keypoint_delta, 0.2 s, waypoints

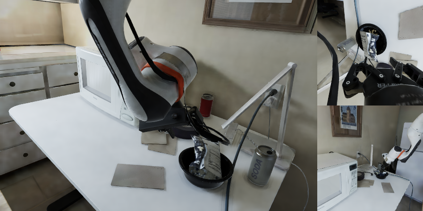R 116 341 580, 51 82 25, -85 42 33, 85. Camera 479, 3 39 92, 100 -7 0

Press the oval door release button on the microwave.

R463498515492505499508496497
